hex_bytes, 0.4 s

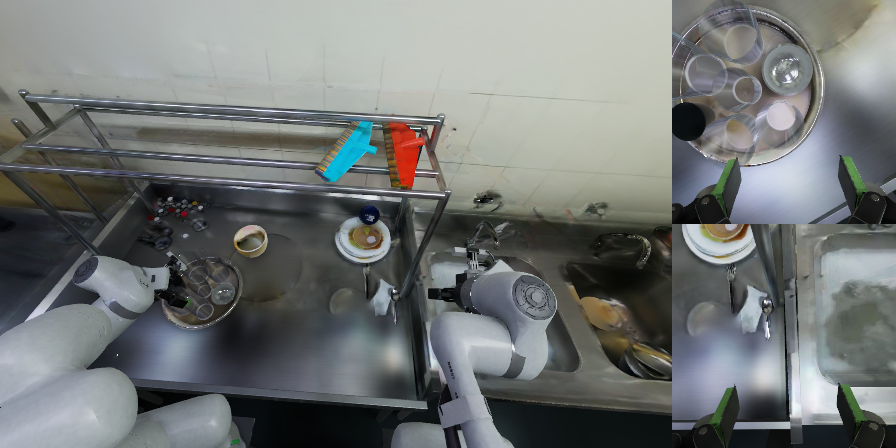R 327 698 369, 2 88 48, 100 0 -6, 87. L -523 885 459, 17 94 31, 82 4 -58, 88. Camera 1096, 1 74 67, 100 -2 0

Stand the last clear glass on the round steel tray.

8008008008008008000007A783C7AE80F8277A0006
